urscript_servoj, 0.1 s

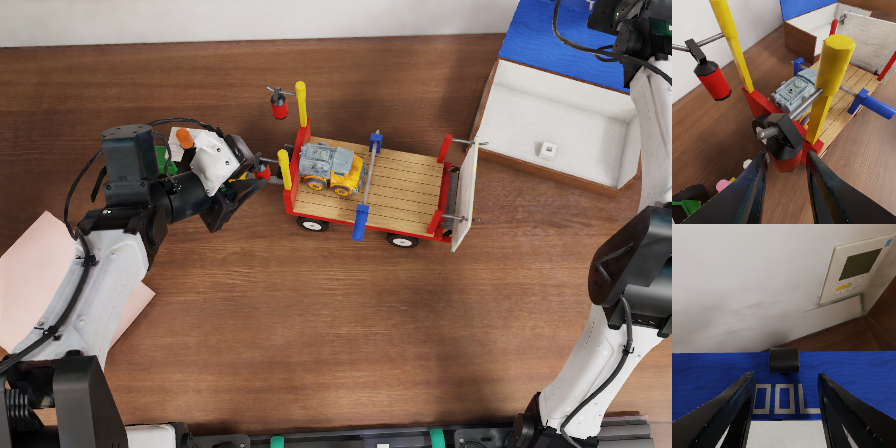R joints -12 121 118 -30 8 5, 588 -409 278, 78 -32 -54, -38 -92 -1, 47. L joints 1 88 53 -11 48 41, 378 130 181, 48 -73 -48, -85 -53 -4, 30. Camera 23 28 898, 36 -2 -93, -4 -100 0
servoj([-0.2169, 2.1108, 2.0576, -0.5190, 0.1414, 0.0916]) # right
rq_move(135) # right
servoj([0.0104, 1.5330, 0.9232, -0.1906, 0.8345, 0.7082]) # left
rq_move(178) # left

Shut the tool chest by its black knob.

servoj([-0.2273, 2.2387, 2.2001, -0.5219, 0.1174, 0.0797]) # right
rq_move(133) # right
servoj([0.1054, 1.4714, 0.9486, -0.3346, 0.9067, 0.8201]) # left
rq_move(179) # left
